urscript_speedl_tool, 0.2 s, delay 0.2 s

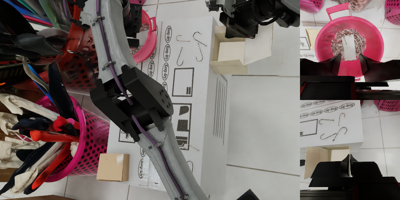R -140 725 356, -86 51 8, 16 12 98, 2. L -377 645 367, -47 88 5, 10 0 100, 63. Camera 697, -45 86 24, 89 46 0

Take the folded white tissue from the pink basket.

speedl(in_tool([0.000, 0.000, 0.000, 0.00, 0.00, 0.00]), a=5) # right
rq_move(254) # right
speedl(in_tool([0.000, 0.001, -0.002, 0.00, 0.00, 0.00]), a=5) # left
rq_move(74) # left
